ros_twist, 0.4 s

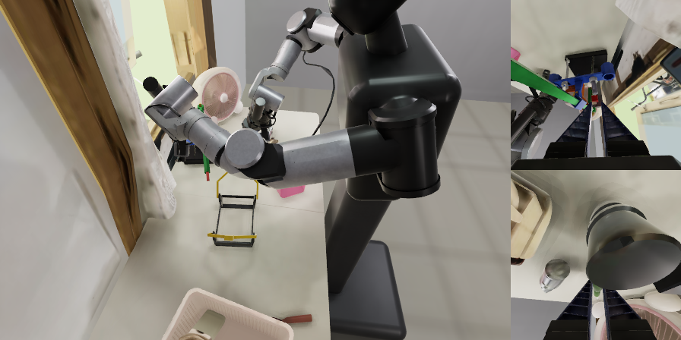R 342 -383 15, 17 -32 -93, 90 44 1, 19. L 522 -110 231, 14 -60 -79, 99 12 8, 19. Camera 215 637 828, 8 -70 -71, -99 -12 1

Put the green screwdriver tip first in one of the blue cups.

right_twist: {linear: {x: 0.001, y: 0.001, z: 0.072}, angular: {x: 0.00, y: 0.00, z: 0.00}}
right_gripper: {position: 0.000}
left_twist: {linear: {x: -0.081, y: 0.051, z: 0.092}, angular: {x: 0.00, y: 0.00, z: 0.00}}
left_gripper: {position: 0.021}
